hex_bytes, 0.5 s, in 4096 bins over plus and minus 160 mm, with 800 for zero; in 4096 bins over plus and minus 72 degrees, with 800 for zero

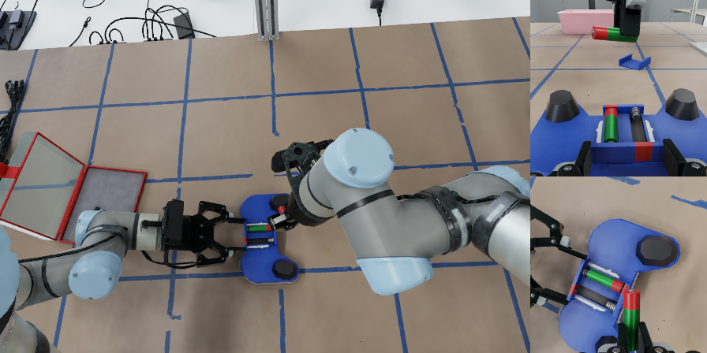R 9 688 214, -27 96 5, 88 23 41, 13. L -94 773 214, 95 31 3, 4 0 -100, 62. Camera 823, -5 91 42, 100 6 0

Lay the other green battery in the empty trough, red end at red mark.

8117D17FA8017FD7C9FEE800800800800800800BEB
